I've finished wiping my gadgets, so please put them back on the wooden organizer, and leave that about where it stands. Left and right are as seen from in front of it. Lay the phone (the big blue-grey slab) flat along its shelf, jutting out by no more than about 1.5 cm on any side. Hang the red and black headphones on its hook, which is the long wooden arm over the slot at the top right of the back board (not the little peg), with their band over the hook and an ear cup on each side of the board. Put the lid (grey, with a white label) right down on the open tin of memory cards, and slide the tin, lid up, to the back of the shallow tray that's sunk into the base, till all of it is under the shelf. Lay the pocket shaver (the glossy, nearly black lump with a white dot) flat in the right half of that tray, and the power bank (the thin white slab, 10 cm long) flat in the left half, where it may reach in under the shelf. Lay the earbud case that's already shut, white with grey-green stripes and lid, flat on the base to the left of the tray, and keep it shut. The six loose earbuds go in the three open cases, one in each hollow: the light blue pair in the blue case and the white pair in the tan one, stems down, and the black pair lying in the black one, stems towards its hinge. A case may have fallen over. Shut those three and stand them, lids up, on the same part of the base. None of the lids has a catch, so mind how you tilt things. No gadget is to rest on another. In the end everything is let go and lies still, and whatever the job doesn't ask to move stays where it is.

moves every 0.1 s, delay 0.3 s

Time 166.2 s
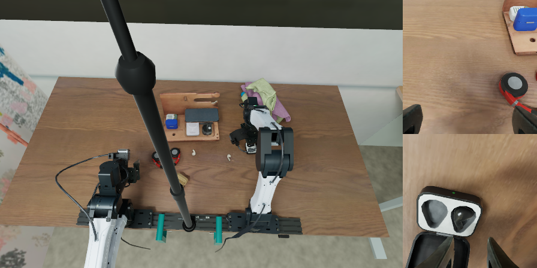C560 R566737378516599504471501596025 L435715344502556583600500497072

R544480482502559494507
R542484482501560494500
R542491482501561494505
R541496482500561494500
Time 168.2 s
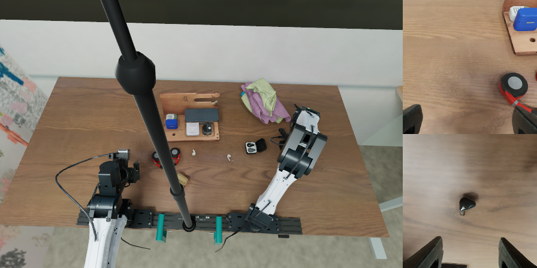C560 R603737351503594467599501511043 L435715344502556583600500497072

hold
hold
R501509498
R501516497
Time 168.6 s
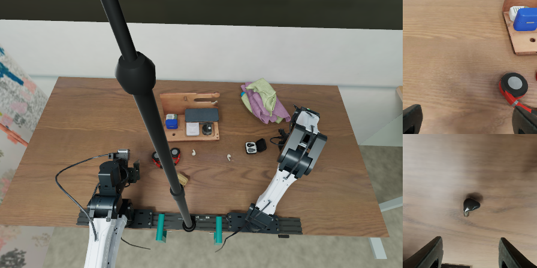C560 R603737351502594467599501510043 L435715344502556583600500497072

R500519495
R501517495
R501516495
R501516494
R501515494
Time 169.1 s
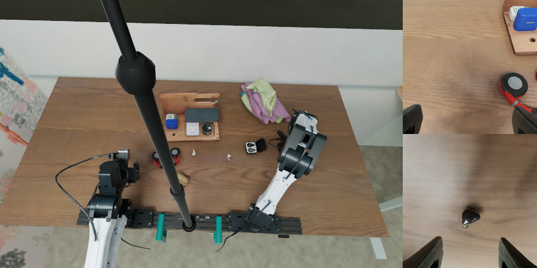C560 R603742351503595469599500510043 L435715344502556583600500497072

R501513495
R501512495
R501511495
R501512495
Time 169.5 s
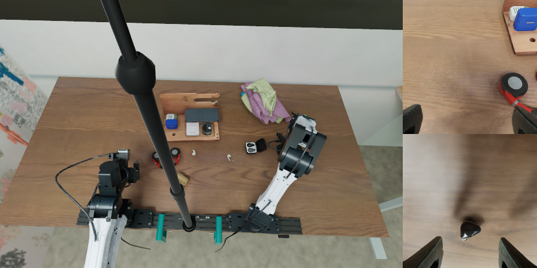C560 R603745351503595469600500510043 L435715344502556583600500497072

R501509496
R501507496
R501505496
R501505496
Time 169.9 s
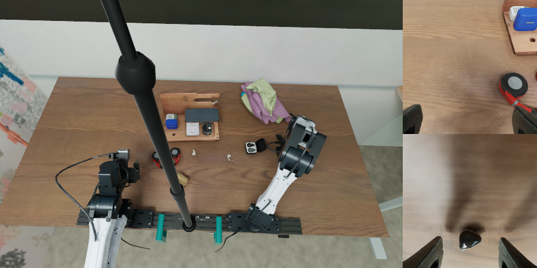C560 R603748350503595469600500509043 L435715344502556583600500497072

R501505497
R502504497
R501503498
R501502499
hold
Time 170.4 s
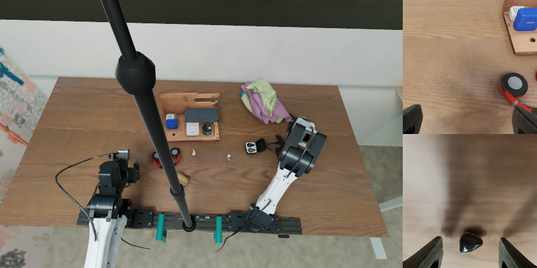C560 R603749350502595468600501509043 L435715344502556583600500497072

hold
hold
hold
R501500500500500499495
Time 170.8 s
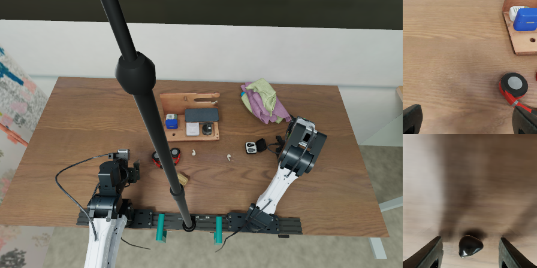C560 R603749349502595467600501510043 L435715344502556583600500497072

R500499500500500499495
R500499500500500500494
R500499500500500500494
R500500500500500499494
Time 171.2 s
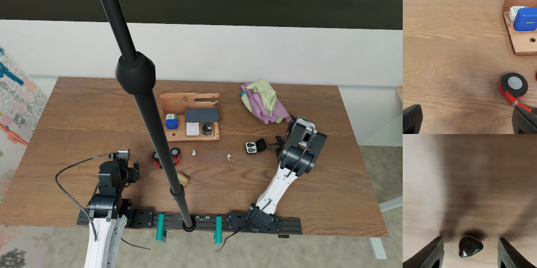C560 R603749349502595468600501510039 L435715344502556583600500497072

R501500500500500499494
R500499500500500500494
R500499500500500500494
R500499500500500500494
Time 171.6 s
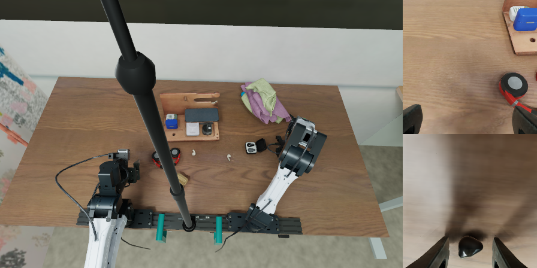C560 R603749349502595468600501510032 L435715344502556583600500497072

R501500500500500499494
R501500501500500499494
R500499500500500500494
R500499500500500500494
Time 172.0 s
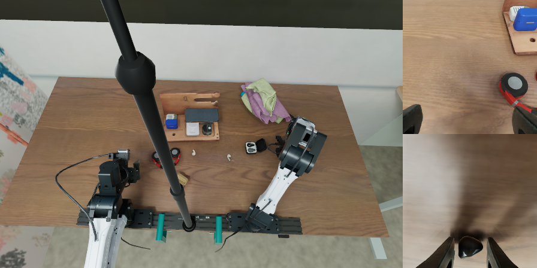C560 R603749349502595468600501510024 L435715344502556583600500497072

R500500500500500500494
R501500501500500499494
R500500500500500500495
R500499500500500500495
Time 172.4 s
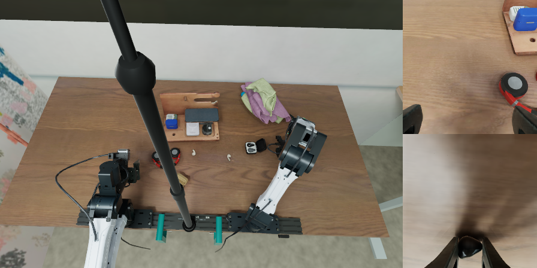C560 R603749349502595468600501510017 L435715344502556583600500497072

R503481506503500498507
R506462512506500496500
R498448522509485496500
R491440534513470495500
R479449528512458497500
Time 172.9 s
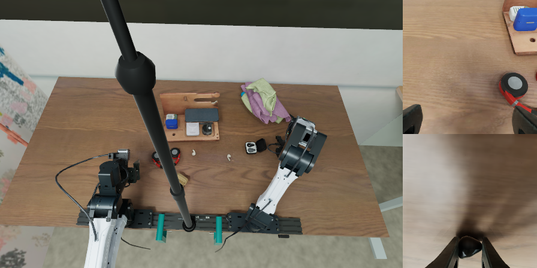C560 R603749349501594466599502510017 L435715344502556583600500497072

R470463518509452499500
R466473510506451499500
R463476507504450498500
R461477510504449496500
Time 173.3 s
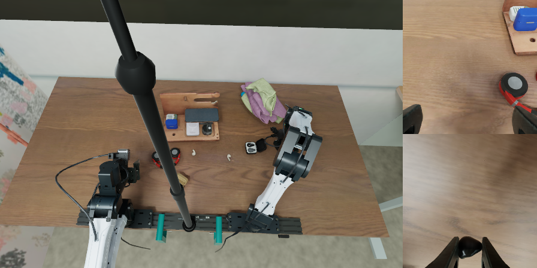C560 R597734357514597479591496542017 L435715344502556583600500497072

R460477511505449495500
R459481512504450494500
R459484512503450493500
R462490516503451492500
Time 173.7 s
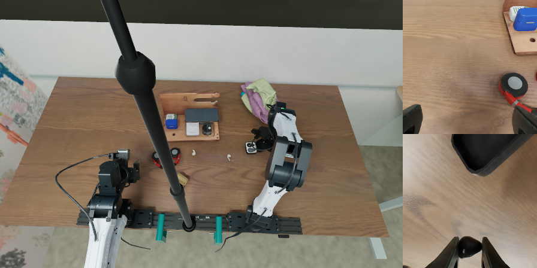C560 R586729360523597492563492577017 L435715344502556583600500497072

R464494518503451491500
R473514521501453490500
R480531523498455489500
R492536509492469490500
